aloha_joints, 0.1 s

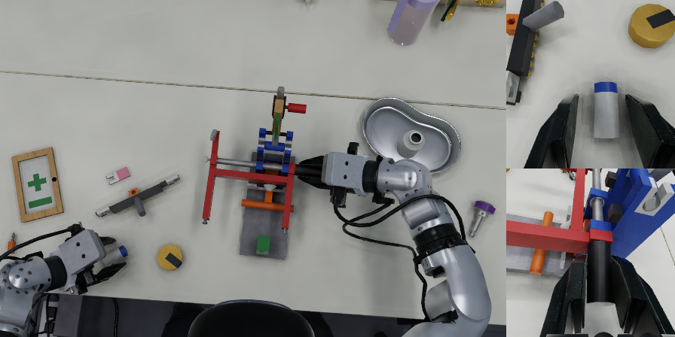R joints -50 -52 44 22 33 -8 58, 325 -69 76, 18 87 -45, 97 -7 24, 18. L joints 24 69 7 -3 -32 -2 -55, 186 236 13, 39 -62 -68, -85 -52 -1, 39. Camera 68 2 925, 29 1 -96, 5 -100 0
[0.413, 1.209, 0.115, -0.056, -0.560, -0.036, -0.954, 0.48, -0.874, -0.902, 0.773, 0.390, 0.569, -0.147, 1.004, 0.22]

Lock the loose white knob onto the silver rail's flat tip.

[0.408, 1.204, 0.104, -0.056, -0.551, -0.040, -0.954, 0.00, -0.874, -0.902, 0.773, 0.390, 0.569, -0.147, 1.004, 0.19]
